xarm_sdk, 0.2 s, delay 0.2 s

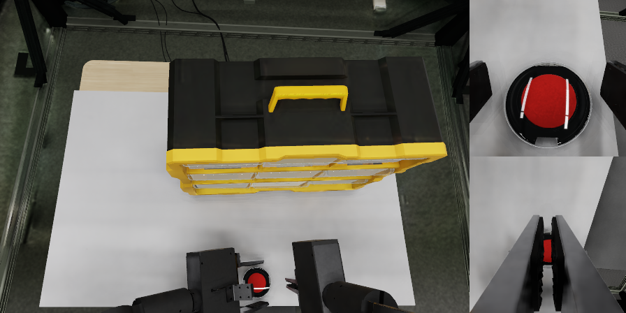R 314 -179 77, -1 13 -99, -100 -8 0, 4. L 308 -114 26, 8 -77 -64, -100 -9 -1, 74. Camera 395 -39 693, 27 -4 -96, -1 -100 4
right.set_servo_cartesian([313.9, -178.6, 77.0, -179.9, 7.7, -85.2])
right.set_gripper_position(38)
left.set_servo_cartesian([307.9, -114.5, 26.0, -179.1, -50.3, -85.5])
left.set_gripper_position(728)

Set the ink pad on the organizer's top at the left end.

right.set_servo_cartesian([313.8, -178.4, 77.1, -179.9, 7.7, -85.2])
right.set_gripper_position(31)
left.set_servo_cartesian([307.4, -114.8, 22.4, -179.1, -50.3, -85.6])
left.set_gripper_position(733)
